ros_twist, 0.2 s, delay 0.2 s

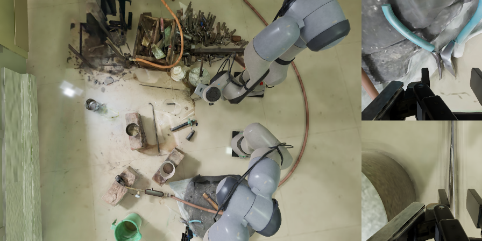R 250 -101 60, -7 -27 -96, -37 90 -22, 25. L 344 741 91, -5 -28 -96, 37 89 -28, 47. Camera 408 217 1141, 1 -12 -99, -100 -7 0

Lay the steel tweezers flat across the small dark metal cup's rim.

right_twist: {linear: {x: -0.001, y: -0.010, z: -0.036}, angular: {x: 0.00, y: 0.00, z: 0.00}}
right_gripper: {position: 0.026}
left_twist: {linear: {x: 0.000, y: 0.000, z: 0.000}, angular: {x: 0.00, y: 0.00, z: 0.00}}
left_gripper: {position: 0.047}
